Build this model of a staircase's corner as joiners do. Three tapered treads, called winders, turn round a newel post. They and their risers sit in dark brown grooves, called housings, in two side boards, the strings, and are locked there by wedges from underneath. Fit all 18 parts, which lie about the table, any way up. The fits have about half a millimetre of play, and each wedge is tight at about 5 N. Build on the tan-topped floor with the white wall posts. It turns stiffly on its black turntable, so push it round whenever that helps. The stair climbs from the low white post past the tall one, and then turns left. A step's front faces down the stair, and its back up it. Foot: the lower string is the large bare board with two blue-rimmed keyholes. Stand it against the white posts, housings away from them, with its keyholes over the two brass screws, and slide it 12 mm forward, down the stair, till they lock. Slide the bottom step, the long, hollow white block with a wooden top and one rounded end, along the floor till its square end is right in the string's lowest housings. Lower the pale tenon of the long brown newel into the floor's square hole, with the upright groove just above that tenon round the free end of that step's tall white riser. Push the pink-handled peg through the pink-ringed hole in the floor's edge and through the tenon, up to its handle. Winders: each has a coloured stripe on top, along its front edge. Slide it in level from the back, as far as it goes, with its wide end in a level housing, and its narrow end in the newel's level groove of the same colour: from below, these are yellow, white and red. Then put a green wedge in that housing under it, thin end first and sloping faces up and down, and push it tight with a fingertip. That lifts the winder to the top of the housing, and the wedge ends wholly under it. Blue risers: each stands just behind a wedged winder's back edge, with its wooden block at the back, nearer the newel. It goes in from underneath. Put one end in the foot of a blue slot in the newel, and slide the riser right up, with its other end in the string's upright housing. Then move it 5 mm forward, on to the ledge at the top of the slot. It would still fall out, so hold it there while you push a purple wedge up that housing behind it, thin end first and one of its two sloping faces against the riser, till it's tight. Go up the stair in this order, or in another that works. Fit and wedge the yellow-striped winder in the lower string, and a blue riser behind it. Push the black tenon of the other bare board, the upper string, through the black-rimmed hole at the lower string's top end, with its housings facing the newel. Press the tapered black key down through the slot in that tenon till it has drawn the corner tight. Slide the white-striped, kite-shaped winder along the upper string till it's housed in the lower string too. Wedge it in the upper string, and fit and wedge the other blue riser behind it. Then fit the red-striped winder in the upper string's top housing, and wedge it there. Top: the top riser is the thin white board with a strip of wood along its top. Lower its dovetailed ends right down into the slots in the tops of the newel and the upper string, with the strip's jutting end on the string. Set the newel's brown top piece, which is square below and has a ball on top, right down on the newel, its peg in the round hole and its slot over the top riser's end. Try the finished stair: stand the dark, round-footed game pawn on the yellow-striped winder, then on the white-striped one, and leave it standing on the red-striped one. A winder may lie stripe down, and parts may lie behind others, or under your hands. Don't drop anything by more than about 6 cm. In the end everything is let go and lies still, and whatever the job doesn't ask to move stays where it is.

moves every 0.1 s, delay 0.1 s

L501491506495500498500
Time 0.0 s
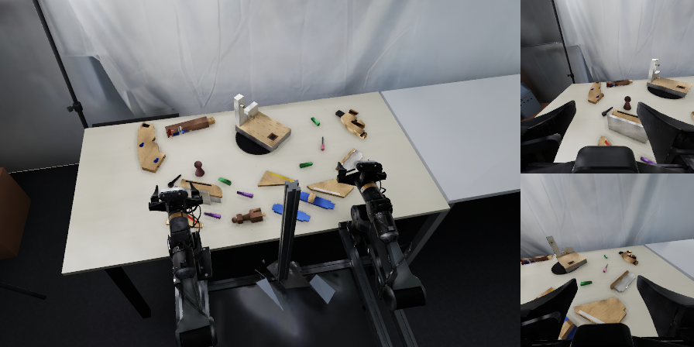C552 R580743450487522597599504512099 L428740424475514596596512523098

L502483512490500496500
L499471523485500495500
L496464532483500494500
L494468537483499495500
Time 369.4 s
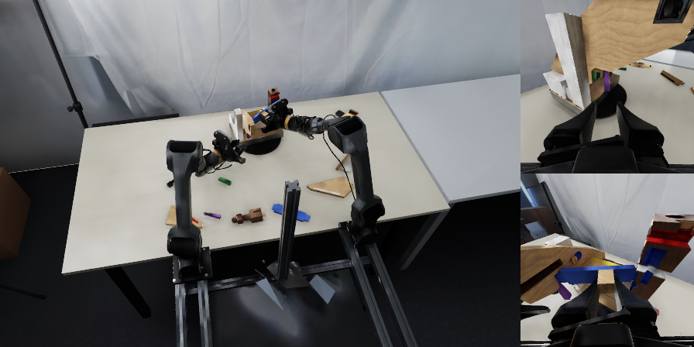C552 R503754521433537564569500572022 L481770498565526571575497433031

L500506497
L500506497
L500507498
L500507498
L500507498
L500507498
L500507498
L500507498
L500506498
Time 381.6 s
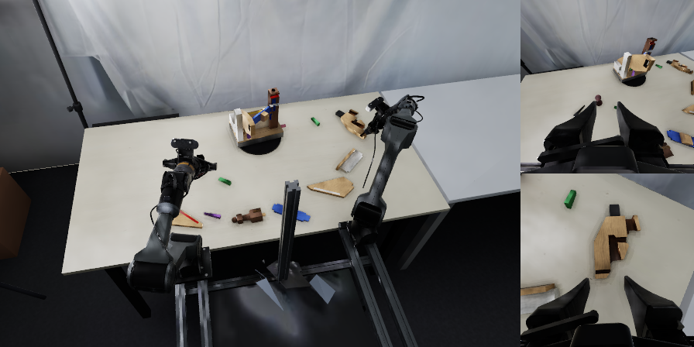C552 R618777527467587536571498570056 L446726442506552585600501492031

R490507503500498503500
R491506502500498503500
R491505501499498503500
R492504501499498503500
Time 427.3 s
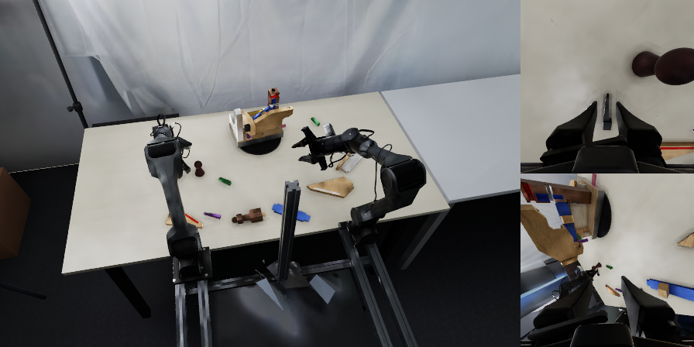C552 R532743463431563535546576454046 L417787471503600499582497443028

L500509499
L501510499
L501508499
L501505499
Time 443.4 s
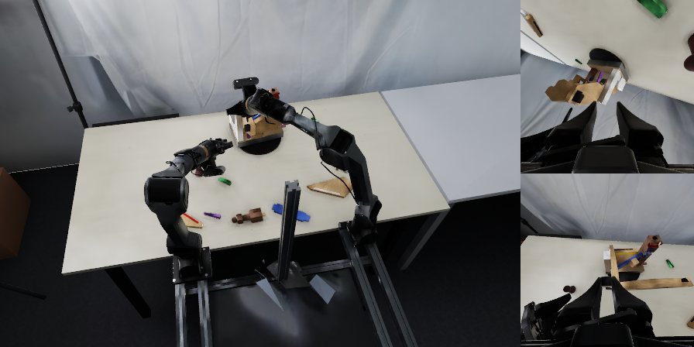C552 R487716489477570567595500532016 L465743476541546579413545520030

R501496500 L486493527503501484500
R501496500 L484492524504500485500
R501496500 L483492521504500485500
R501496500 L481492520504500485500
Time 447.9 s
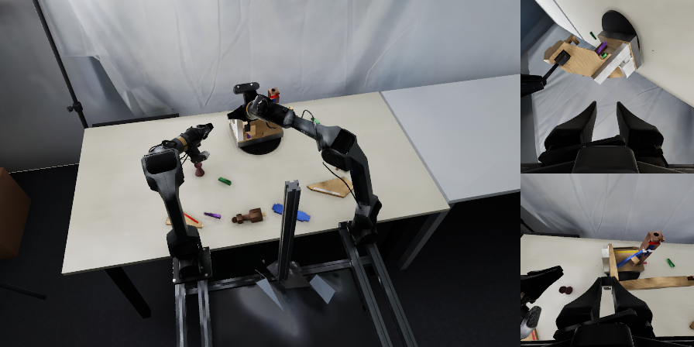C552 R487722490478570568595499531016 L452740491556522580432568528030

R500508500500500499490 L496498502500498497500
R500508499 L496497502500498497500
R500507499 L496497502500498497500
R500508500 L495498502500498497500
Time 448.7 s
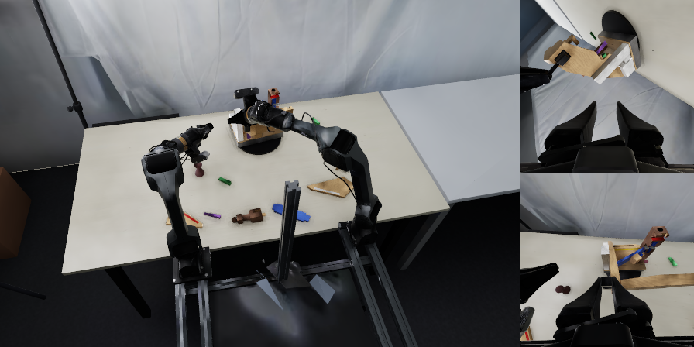C552 R487726490478570568595498532016 L452740491556522580432568528030

R501509499 L495498502500498497500
R501511499 L495498502500498497500
R501511499498501499490 L495498502500498497500
R501512499498501498490 L496498502500498497500
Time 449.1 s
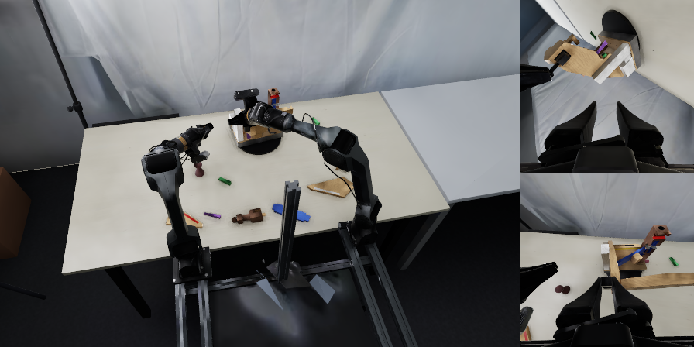C552 R487728490478569569595499532016 L452740491556521580433568528030

R501514499498501498490 L496498502500498497500
R502516499497501497490 L496498502500499497500
R502517499497501497490 L497499502500499497500
R502518499497501497490 L497498502500499497500
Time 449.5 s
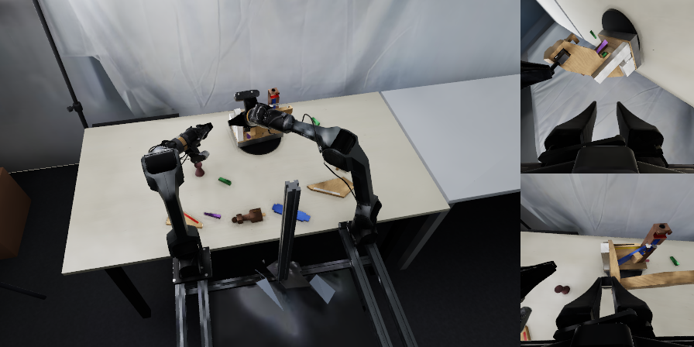C552 R487728490478569569595499532016 L451740491555521581433569528030

R503520498496501496490 L498498502
R503522498496501496490 L497498502
R504523498496502495490 L497498502
R504525497495502495490 L497498502
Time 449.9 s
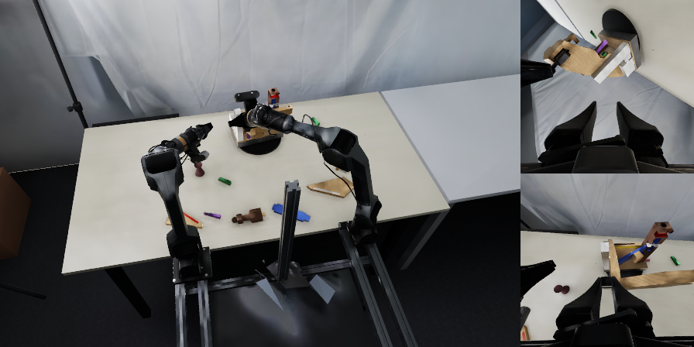C552 R487729490478569568595499532016 L451740491555521581433569528030

R505526497495502494490 L497498501
R505528496494502494490 L497498501
R505530496494502493490 L498498501
R506533496493502493490 L499499501
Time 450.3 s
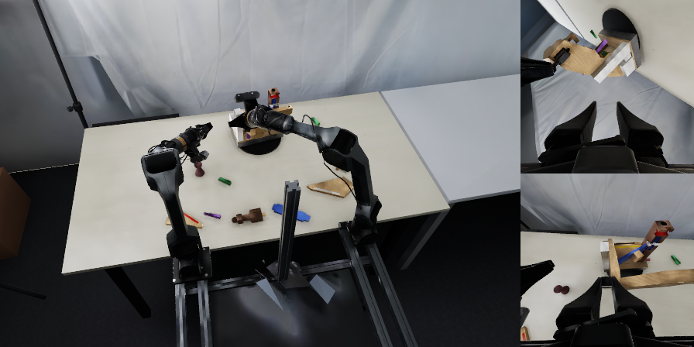C552 R487730490478569568595500531016 L451740491555520581433569528030

R507535495493502492490 L499499501
R507537495493502492490
R507538495492502491490
R507537495492502492490
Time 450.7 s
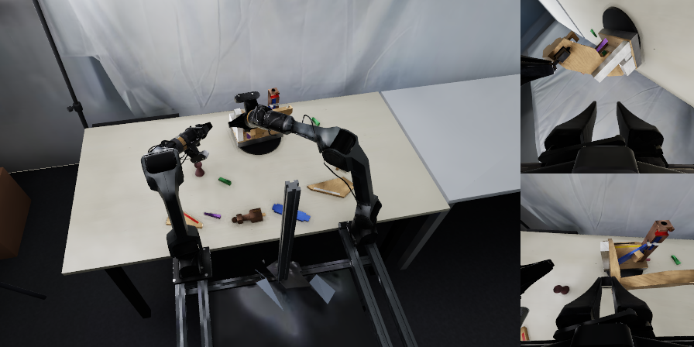C552 R487730490478569568595500531016 L451739491555520581434569528030

R507536495493502492490
R506533495493502493490
R506530496494502493490
R505528496494502493490
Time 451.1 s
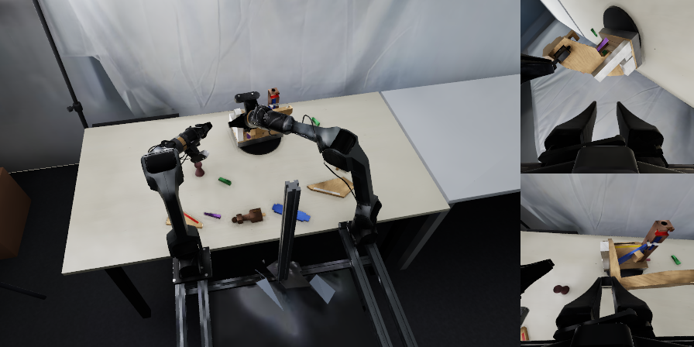C552 R487730490478569568595500531016 L451739492555519581434570528030

R505525497495502494490
R504522497495501495490
R503520498496501495490
R503518498496501495490
R503515498497501496490
R502513499498501497490
R502510499498501497490
R501507499499500498490
R501505500
R500503500499500499490
R500503500
R500503500
R500503500
R500503500
R500503500
R500503500
R500503500
R501503500
R501503500
R501503500
R501502500
R501503500
R501503500
R501502500
R501503500
R501503500
R501503500
R501503500
R501502500
R501502500
R501502500
R501502500
R501502500
R501502500
R501502500
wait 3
R500501500
R500501500500500500528
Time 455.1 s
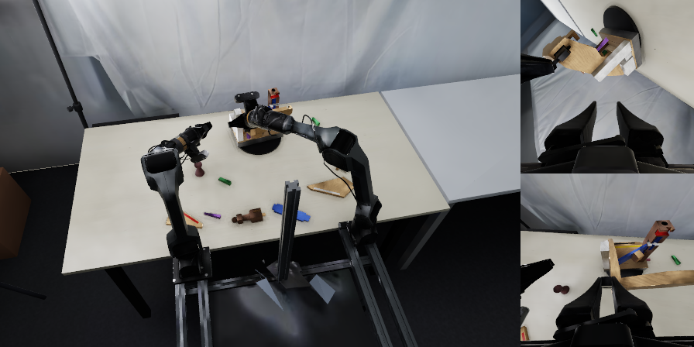C552 R487730490478570568595500531016 L451739492555519581434570528030

R500501500500500500528
R500500500500500500519
R500498500
R499497500
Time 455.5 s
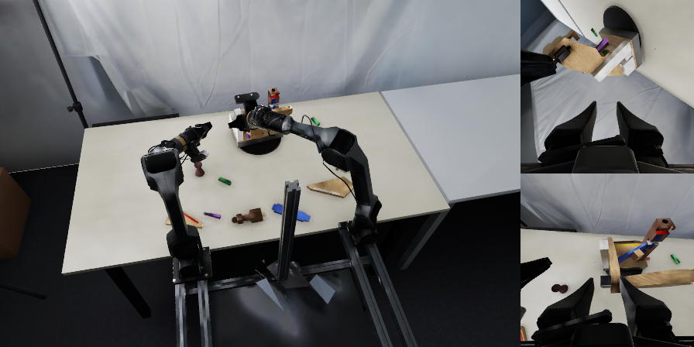C552 R488732489479571568595498531042 L451739492555519581434570528030

R499496500
R499496500
R499496500
R499496500
R501488494
R503481487
R505475481
R505470477502499503500
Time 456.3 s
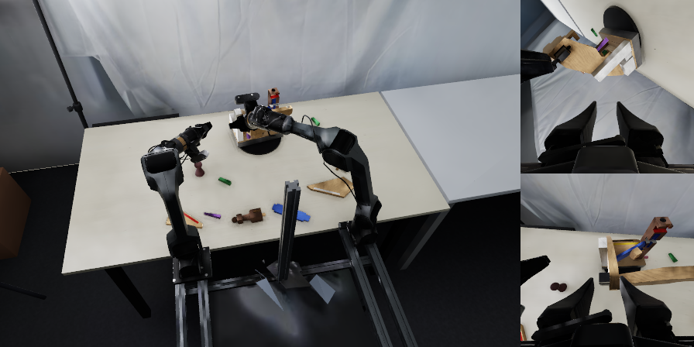C552 R489731488480571567595497531042 L451739492555519581434570528030

R503476484502499503500
R502485491502500503500
R501491496
R500493497
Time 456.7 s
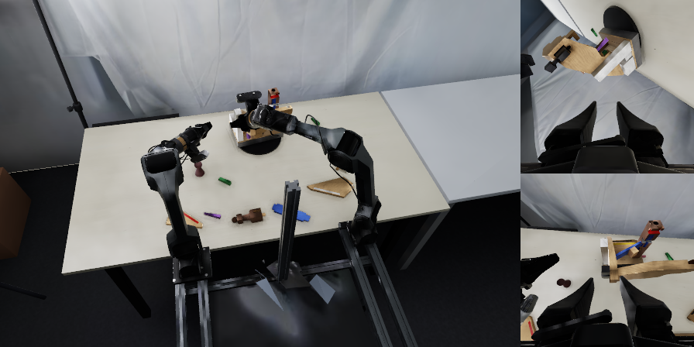C552 R490726483480571567595498531042 L451739492555519581434570528030

R500491498
R500491499502500502500
R499490499502500503500
R499490499502500503500
R499490499502500503500
R499490499502500503500
R499490499502500503500
R499491499
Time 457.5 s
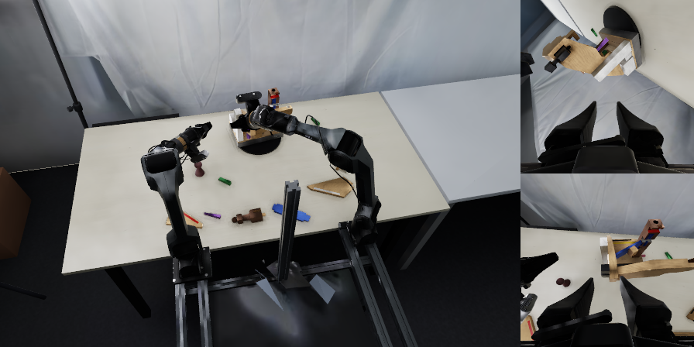C552 R490726483480571567595498531042 L451739492555519581434570528030

R499493499
R499496500
R499498500
hold
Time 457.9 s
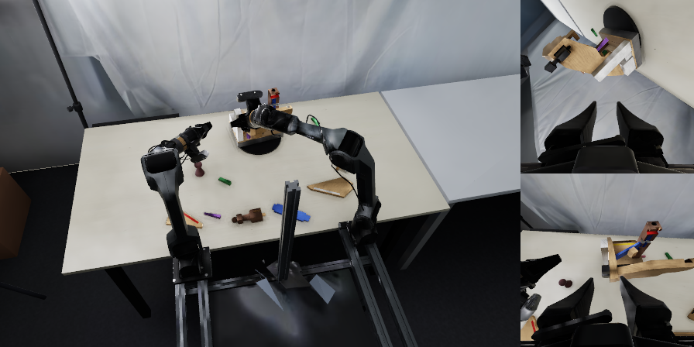C552 R490724483479570568595499531042 L451739492555519581434570528030

hold
R498491513503499501460 L506502505498498495470
R496482525505499502460 L512504510496496491470
R496475536507499502474 L516507513494494487486
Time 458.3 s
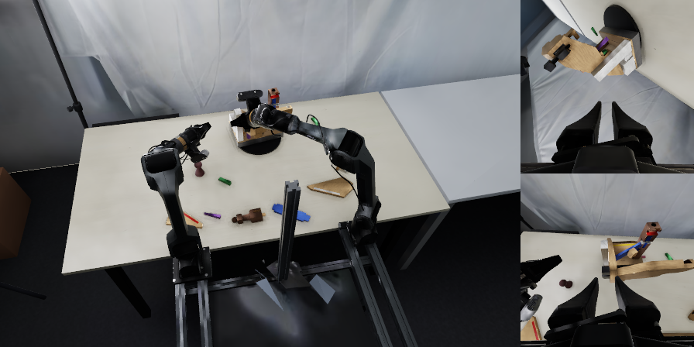C552 R490722484478569569595500530017 L451739492555518582436572527007

R497475540508499502494 L518511514493493487500
R498478539508498501500 L517513513493493487500
R500480539508498501500 L517515512492493488500
R501481540509499501500 L517516511491493488500
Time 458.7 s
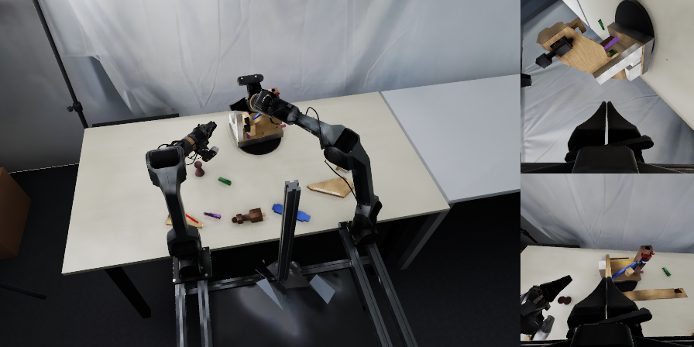C552 R490712498476561576595499531000 L458742497551515584448584517000

R502482540509499502500 L517517510491493488500
R504486542510499502500 L517519508490493488500
R506488544512500502500 L517520506490492489500
R507489545513500502500 L516521506490492489500
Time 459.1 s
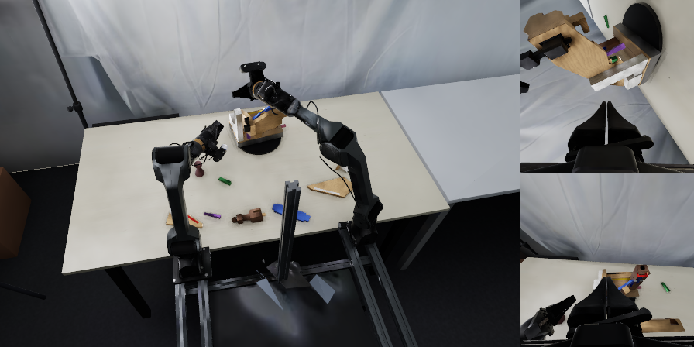C552 R491707509474553581595499531000 L463747499547516586458590506000

R508490546514499502500 L516523504489492489500
R510490546515499502500 L516525502488492490500
R511490545515499502500 L517525501488493490500
R512493544514498501500 L517527499488493491500
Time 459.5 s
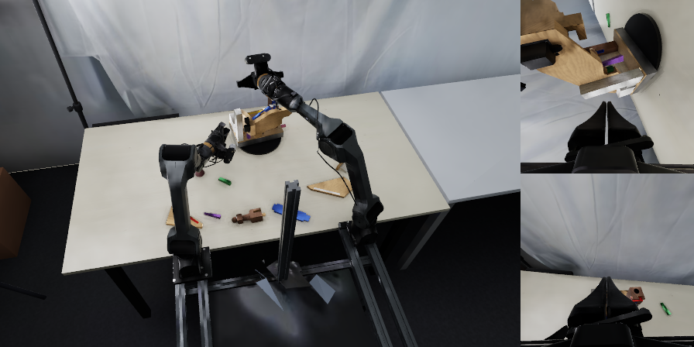C552 R495702525473537589595496531000 L469755501541521589471595491000

R513496544514497500500 L517528497488492491500
R514497544514496500500 L517529496488492491500
R516499543514495499500 L516528498488493492500
R518501542514493499500 L516527499489494493500
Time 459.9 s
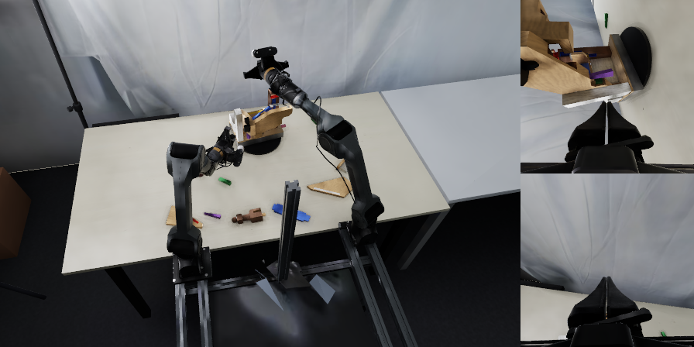C552 R500700539469522593594492533000 L474764500536528589482596477000

R517503539513493498500 L515525501490494494500
R519508537512491497500 L514518510494496496500
R521512536512489496500 L512512519497498498500
R520513530510489497500 L510507521
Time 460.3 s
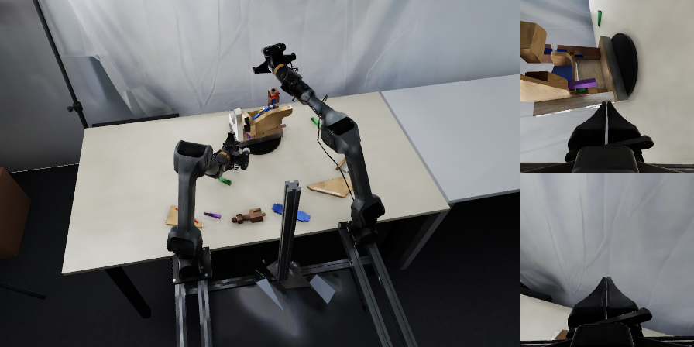C552 R507700552461509592590484540000 L478772502532534588488594468000

R522520526508487496500 L507503519
R524526522507485495500 L504500517500500499500
R521526518506486495500 L502498515
R523531513503486495500 L497495513501498499500
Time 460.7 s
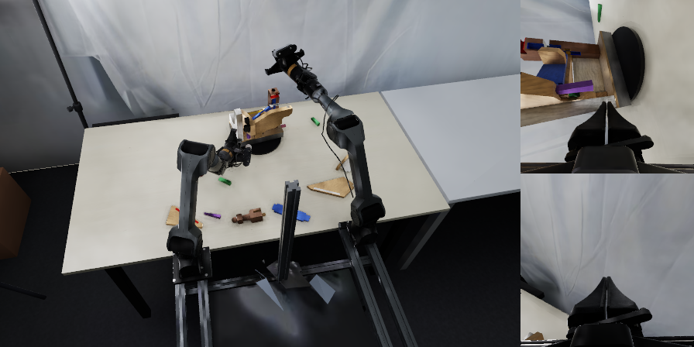C552 R515706560448503586583475551000 L479773507532534589489594468000

R523535508500486496500 L492493512501497499500
R522535506499486496500 L490492512501497499500
R520540504497488497500 L488491512502496498500
R517544503495490498500 L486489512502495498500
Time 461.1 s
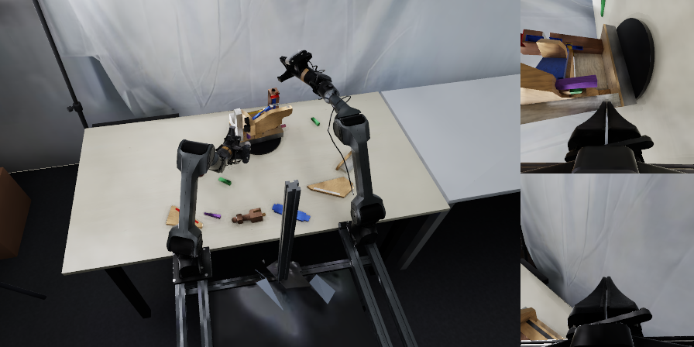C552 R523716562436506577573471562000 L477772509530533589491594468000

R515545502494492498500 L482487514503494497500
R513547502492494498500 L482487514503494497500
R512548501491496499500 L481487514503494497500
R511548501491497499500 L480486515503493497500
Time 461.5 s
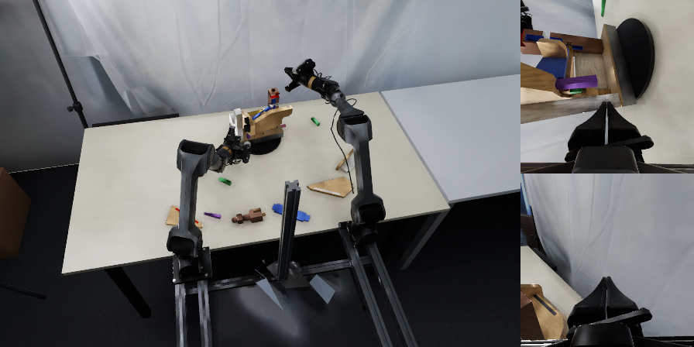C552 R527730562431513571567474569000 L477772509530533589491594468000

R511548500491497500500 L480486515503494497500
R512548499491497500500 L481486515504494498500
R513548498491497500500 L480486516504494498500
R513548496491497500500 L480486518504497498500
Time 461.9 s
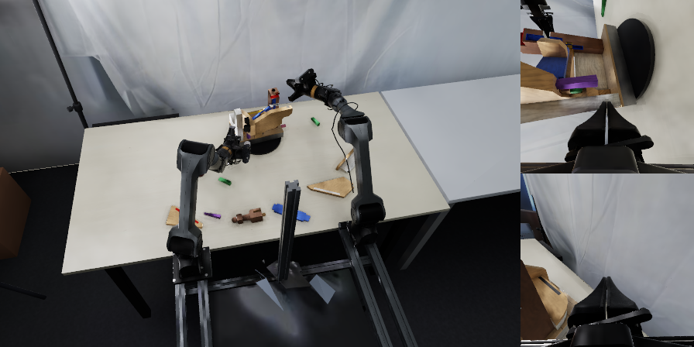C552 R530745561429520567564480574000 L477772509530533589491594468000

R513548495491497500500 L479485520504499498500
R513548494491497500500 L478485522504501498500
R513547492490497501500 L478485522503502498500
R513547490490497501500 L479486523503503499500
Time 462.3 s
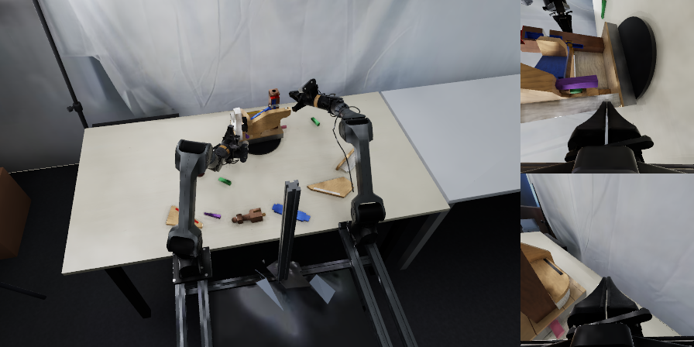C552 R533759559427527562561487578000 L476772511536533588490594469000

R513546489490497501500 L480486523503503499500
R513546487490497502500 L479486524503505500500
R512543487490497502500 L480487524502507501500
R509532490493498502500 L481487521502505501500
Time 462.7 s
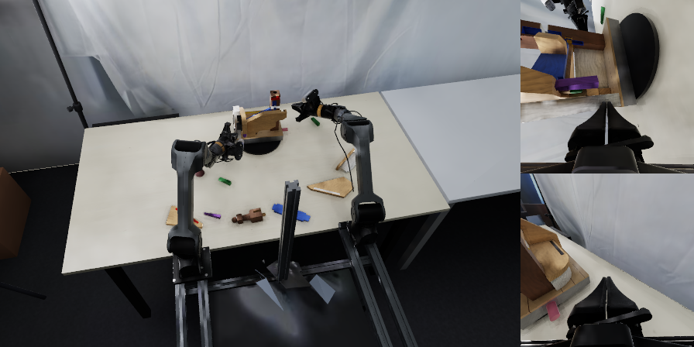C552 R536771555425532557559494581000 L474772514543533584488594469000

R506518494496499502500 L481488522503506501500
R503508498 L481488524503508502500
R503504499 L481488528503511502500
R503503500 L481489529503513503500
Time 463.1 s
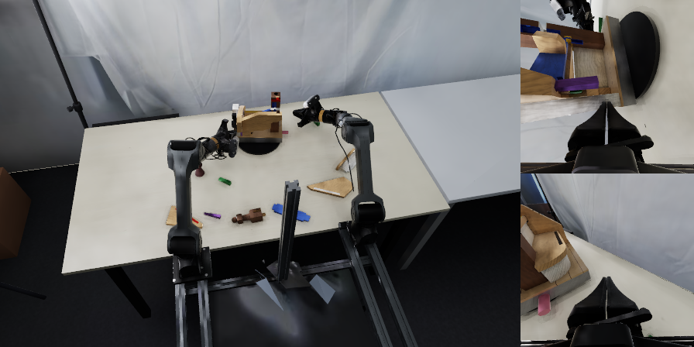C552 R537777553423534555558498582000 L473772518555533576482594472000

R503503500 L483489524503508502500
R503504500 L485489522503506502500
R503504500 L486489521503505502500
R503503500 L486489522503504502500
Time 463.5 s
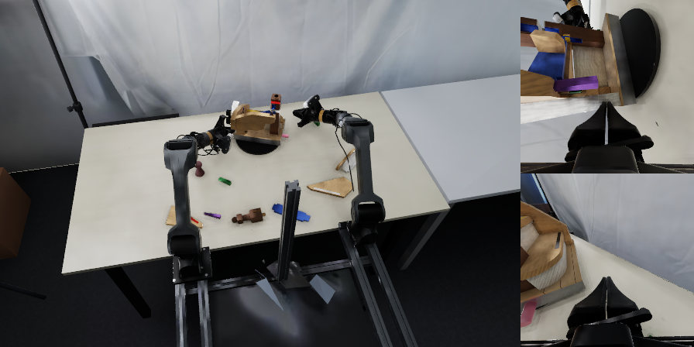C552 R537777553423534555557498582000 L472772522566533567478594476000

R503504500 L487489521503503503500
R503504500 L487489521503502503500
R503503500 L488489521503502503500
R503504500 L488489522503502503500
